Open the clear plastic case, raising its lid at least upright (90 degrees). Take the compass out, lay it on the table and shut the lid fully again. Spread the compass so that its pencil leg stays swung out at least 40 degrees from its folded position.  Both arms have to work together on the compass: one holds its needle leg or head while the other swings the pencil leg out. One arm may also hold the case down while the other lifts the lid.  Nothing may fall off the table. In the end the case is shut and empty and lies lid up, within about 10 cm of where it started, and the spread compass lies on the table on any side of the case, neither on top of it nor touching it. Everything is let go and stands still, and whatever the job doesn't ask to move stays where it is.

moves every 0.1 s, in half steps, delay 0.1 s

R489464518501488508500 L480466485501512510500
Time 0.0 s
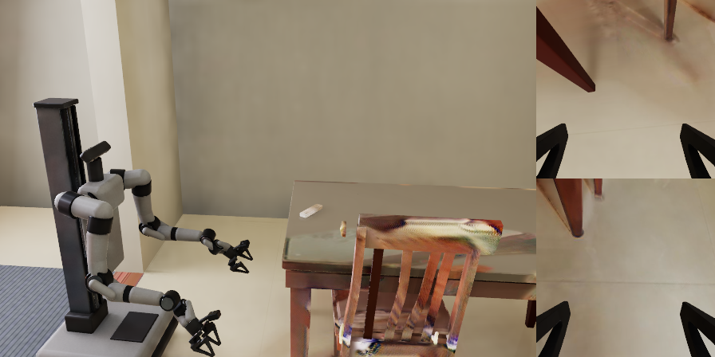C520 R454799605570566473486476404089e341744635 L480794746577563501484521403089e361743755

R472432532505478518500 L459430472503524518500
R467412535505472518500 L453408467503532520500
R456428531503472522500 L449414469503530522500
R457430535504472524500 L449416469503530522500
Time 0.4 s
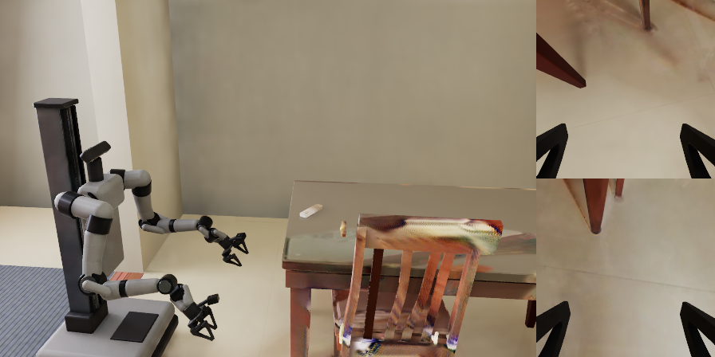C520 R451784612567573485502478403089e337741628 L472780741568573491467519408089e360741764

R463422536503472522500 L452412465503532522500
R474406532503472518500 L455410466505532519500
R478398532502472516500 L455408468505530519500
R474402532503472518500 L453410467503530522500
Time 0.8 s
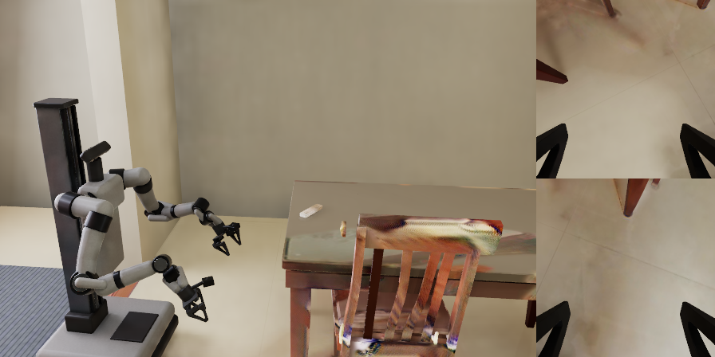C520 R443769621556583501525485404089e337732615 L461763733553583480446514417089e365731775

R472404532503472518500 L455408466503530520500
R476402530502472514500 L461408467502532516500
R478402530502472512500 L464410465500532514500e544396540
R478404528499472508500e517394449 L473412466500530510500
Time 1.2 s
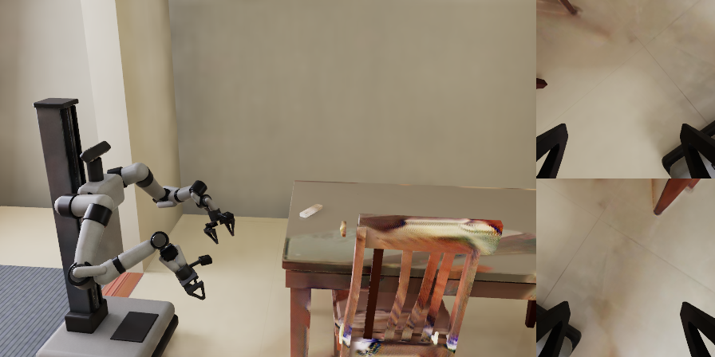C520 R437751629544588515545493411089e341717604 L451746725534589469427505432089e374715783

R480404527501472504500e509390452 L483410470499530506500
R487402520498472498491 L489414467495530505491
R489404522499472494491 L492412463492530503491
R488408528501472492485 L500414460490532500489e510386513
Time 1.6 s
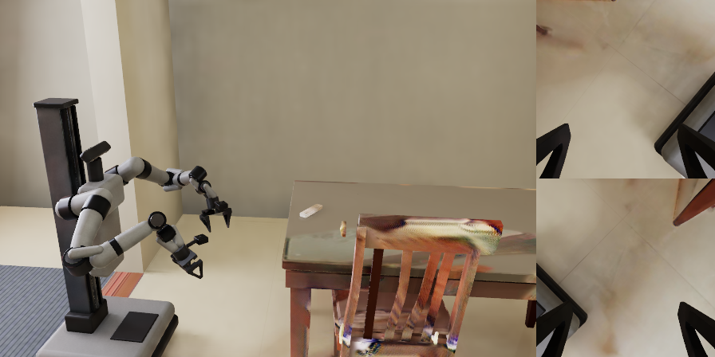C520 R433733636537589526563496422082e342698596 L447729716522589460413499450082e380696787

R492410526502472488490e481408479 L504416457486532498494e505396507
R495408523502472484484e473408482 L513412464485530496491
R496408517499474480489 L514414457485530494494
R497410521501474480484 L512418456485532494490
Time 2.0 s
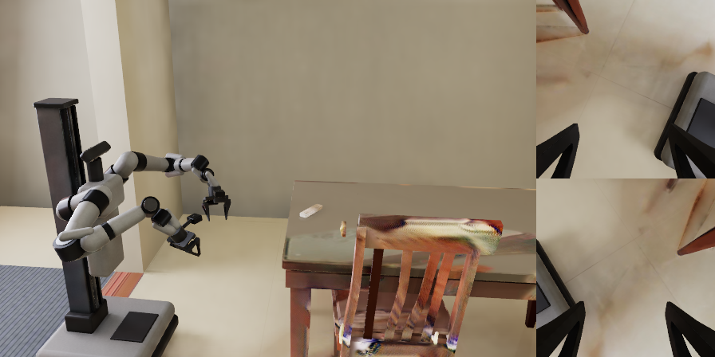C520 R432715643539584537577491437061e339683592 L448713707511584447404495472069e382679788

R492418527503472481490 L509418450483532494494
R492424526504472483485e471448496 L508418448483532494491
R490430526504472485490e473452498 L508418448483534494494
R491432524504474485484 L508418448483534494490
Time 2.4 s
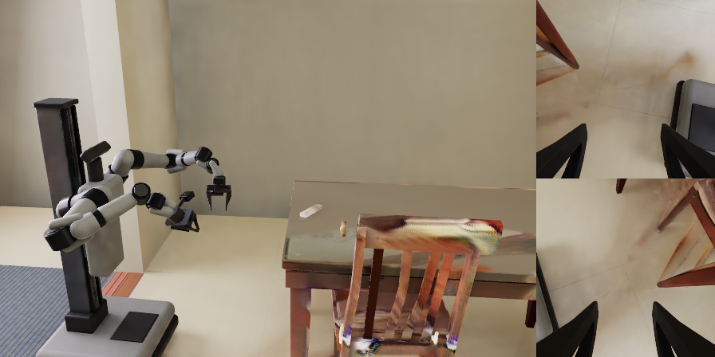C520 R431696650544576548587479455041e334673591 L450698697500577436400497495056e385673784

R497422521505474481489 L508418448483532494493
R496468511505486493495 L503448467489520496500
R498502498 L502476488496506499500
R497516494 L498496498
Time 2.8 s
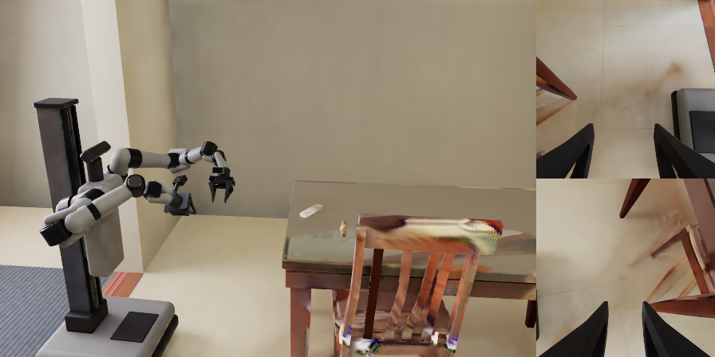C520 R430683654544570556589469467027e332670591 L451686689491571430401500513047e389671778

R499512494 L498498500
R499510496
R499508496
R500506498
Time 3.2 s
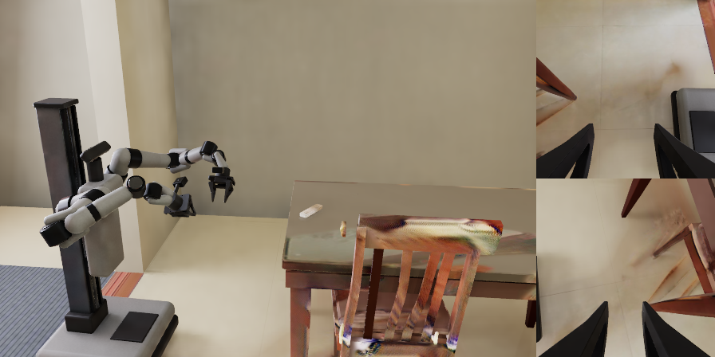C520 R430684654544571556590471467027e332670591 L451686689490571430401500513047e390671778

R500504498
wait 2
B503503498
B507507496
B510511495
B512514496
B513515495
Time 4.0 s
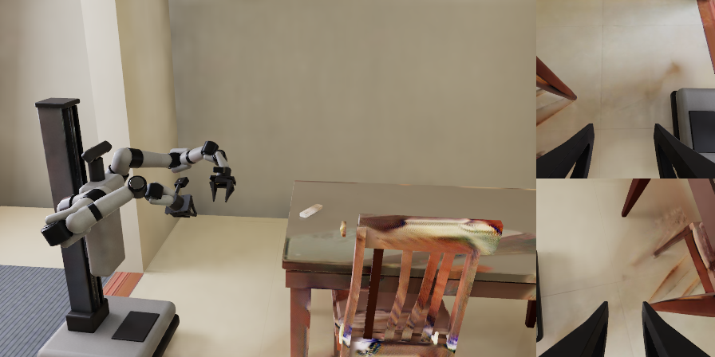C520 R431684654544571556590471466027e333670592 L453686690490571430401499514047e391671779

B513515495
B513515495
B513515495
B513514495
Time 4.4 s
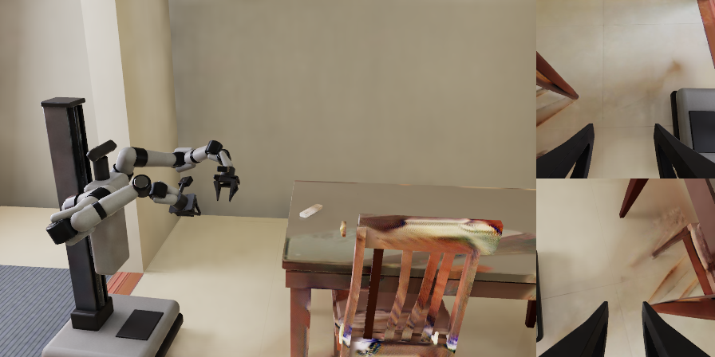C520 R435684656544571555589471465027e336670595 L456686692489571430401499515047e396671781

B513514495
B513514495
B513515494
B513515495
